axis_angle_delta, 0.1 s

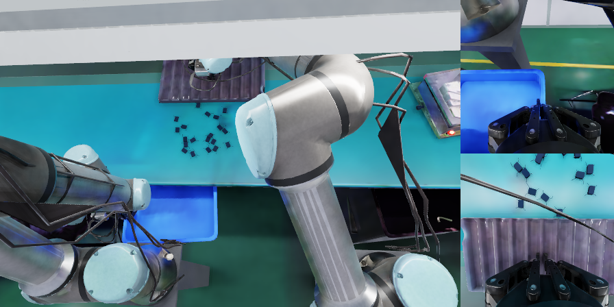R 650 175 27, 11 0 -99, 0 100 0, 12. L 161 431 -75, -34 -10 -93, -9 99 -7, 5. Camera 2 3 867, 38 10 -92, 4 -99 -9

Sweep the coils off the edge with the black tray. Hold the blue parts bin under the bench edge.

right position: -2.4 0.0 0.3; rotation: -0.17 -0.98 0.03 0.8; gripper: 0.0
left position: 0.0 -2.4 0.1; rotation: 0.00 0.00 -1.00 1.4; gripper: 0.0
